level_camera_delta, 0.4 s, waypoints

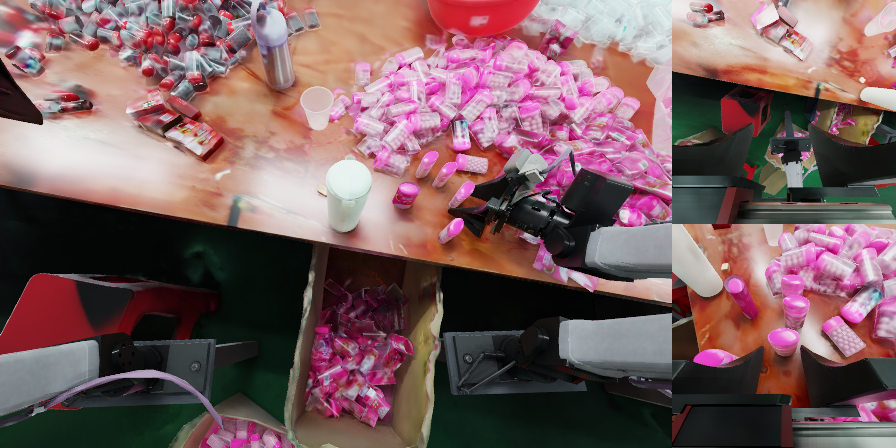R 260 533 245, -75 31 59, 63 4 78, 58. L -361 248 215, 1 88 48, 100 -1 0, 87. Camera 558, 1 94 34, 100 -1 0

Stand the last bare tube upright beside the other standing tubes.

R503463515506501499501 L500500500500500500500
